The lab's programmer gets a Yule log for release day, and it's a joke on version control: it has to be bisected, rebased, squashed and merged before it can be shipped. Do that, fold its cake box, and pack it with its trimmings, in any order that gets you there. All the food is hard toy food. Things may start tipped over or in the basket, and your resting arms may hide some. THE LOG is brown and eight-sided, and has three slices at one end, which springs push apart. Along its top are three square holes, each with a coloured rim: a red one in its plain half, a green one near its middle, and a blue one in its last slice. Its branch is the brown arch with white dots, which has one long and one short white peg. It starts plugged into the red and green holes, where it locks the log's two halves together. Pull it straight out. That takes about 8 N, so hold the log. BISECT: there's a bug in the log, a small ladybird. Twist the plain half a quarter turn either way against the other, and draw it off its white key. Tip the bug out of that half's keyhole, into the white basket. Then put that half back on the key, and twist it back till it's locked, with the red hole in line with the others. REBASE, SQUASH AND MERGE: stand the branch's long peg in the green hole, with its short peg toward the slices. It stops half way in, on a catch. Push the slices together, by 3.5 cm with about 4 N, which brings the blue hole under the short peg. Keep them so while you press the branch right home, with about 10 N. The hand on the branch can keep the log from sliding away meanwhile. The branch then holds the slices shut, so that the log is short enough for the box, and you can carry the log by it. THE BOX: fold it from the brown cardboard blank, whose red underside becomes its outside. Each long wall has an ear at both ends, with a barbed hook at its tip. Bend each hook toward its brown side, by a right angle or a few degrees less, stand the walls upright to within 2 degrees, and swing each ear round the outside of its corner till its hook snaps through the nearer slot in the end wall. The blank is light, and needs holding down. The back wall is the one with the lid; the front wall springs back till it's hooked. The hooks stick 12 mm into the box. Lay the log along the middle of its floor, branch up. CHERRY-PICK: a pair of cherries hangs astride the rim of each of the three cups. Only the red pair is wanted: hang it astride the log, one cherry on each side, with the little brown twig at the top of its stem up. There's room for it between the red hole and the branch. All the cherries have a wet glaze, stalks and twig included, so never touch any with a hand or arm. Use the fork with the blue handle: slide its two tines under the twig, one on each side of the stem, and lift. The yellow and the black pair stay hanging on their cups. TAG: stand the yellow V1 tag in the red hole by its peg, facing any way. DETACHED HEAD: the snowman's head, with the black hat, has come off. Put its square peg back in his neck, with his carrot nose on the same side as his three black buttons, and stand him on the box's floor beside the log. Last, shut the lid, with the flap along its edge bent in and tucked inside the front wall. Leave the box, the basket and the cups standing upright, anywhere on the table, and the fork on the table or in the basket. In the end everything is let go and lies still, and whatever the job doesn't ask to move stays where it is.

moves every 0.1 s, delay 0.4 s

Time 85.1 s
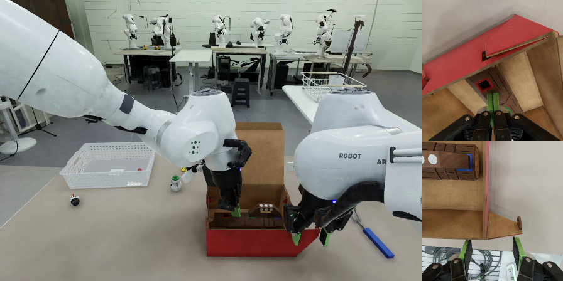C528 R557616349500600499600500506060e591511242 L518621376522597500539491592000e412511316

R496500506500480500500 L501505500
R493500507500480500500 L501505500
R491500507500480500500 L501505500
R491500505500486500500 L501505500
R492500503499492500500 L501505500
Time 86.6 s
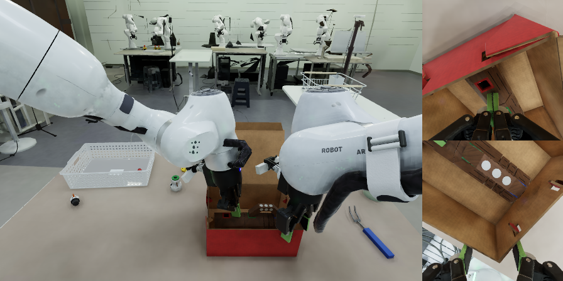C528 R551617355500600500580500560060e593507253 L518621376522597500539491592000e412511316

R511473494500496500500 L499465500
R512461496 L497453499500501500500
R532459503500498500500 L477457502499507501540
R554464510499497500500 L459469505498512501540
R569469515499497500500 L442484516496516501540
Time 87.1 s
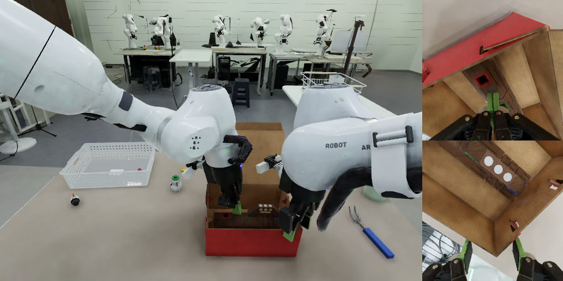C528 R552614354500600499577501563060e594507251 L518617376523597500539491592000e411510313

R563468514499496499500 L440491520497520501535
R548474509499497499500 L443500532496522501526
R539481506 L447505542496522501516
R519492502 L455512550495523500507
R506498500 L461515554495522500500
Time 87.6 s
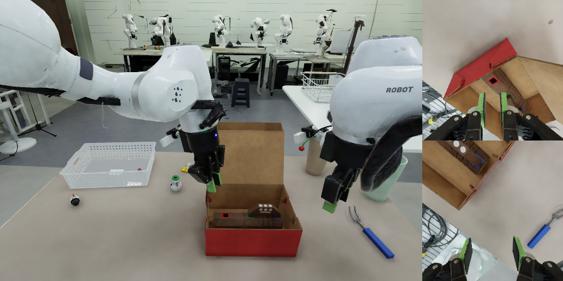C528 R574595359499600500574501567060e597510243 L499601380519598495556493583027e408506300

L473519556496520499500
L482521557496518500500
L492519547497514500500
L495515537497510500500
L498504517499505499500
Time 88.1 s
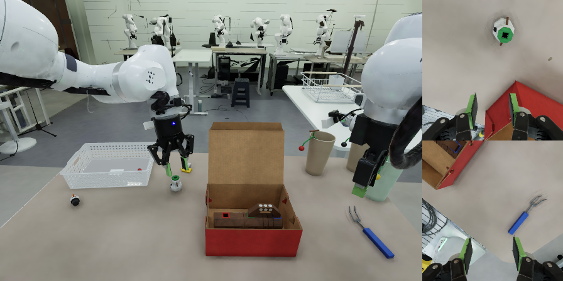C528 R586588362500600499573501568060e597510244 L473606404514597481584499554048e403510317

L500499504
hold
hold
L501501500
hold
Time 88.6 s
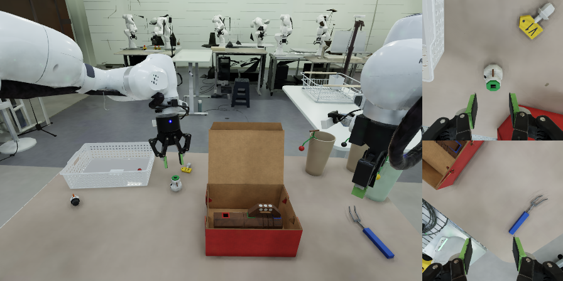C528 R586588362500600499573501568060e597510244 L469613422510596475593500538048e401523338

hold
hold
hold
L502512497504501502500
L503523494508502503500
